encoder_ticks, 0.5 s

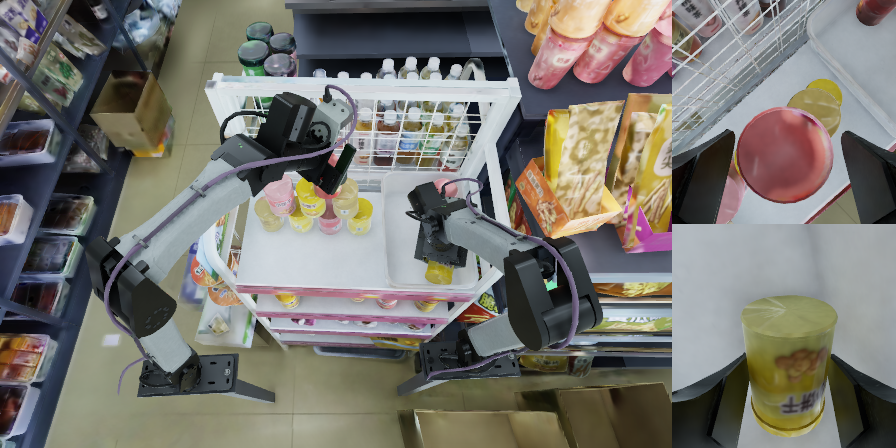R joints 17 86 45 -42 22 34, 228 -286 40, 21 -32 -92, -35 -91 24, 62. L joints -40 103 102 -38 5 5, 368 -20 262, 53 -56 -63, -73 -68 -1, 86. Camera -101 -22 896, 46 -1 -89, -5 -100 -1
2244,3032,2560,1571,2295,2440,62,1589,3224,3206,1619,2100,2102,86

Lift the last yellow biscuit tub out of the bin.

2246,2993,2637,1477,2248,2496,51,1590,3222,3311,1534,2112,2072,87
